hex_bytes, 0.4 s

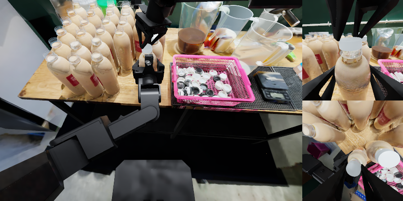R -16 275 394, -31 95 -2, 70 24 67, 38. L -11 350 387, -4 -1 100, 100 2 4, 71. Base. Camera 508, 1 86 50, 100 -1 0

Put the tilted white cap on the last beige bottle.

80B8027F6800800800BEC7F77E981181580C80780D800800800
